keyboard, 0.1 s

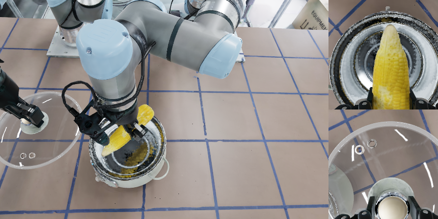R -325 469 228, 0 100 1, -93 0 37, 46. L -72 499 214, 0 100 0, -77 0 64, 45. Camera 707, 5 87 50, 100 -6 0

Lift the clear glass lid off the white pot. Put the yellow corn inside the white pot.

R> x40 L> x40
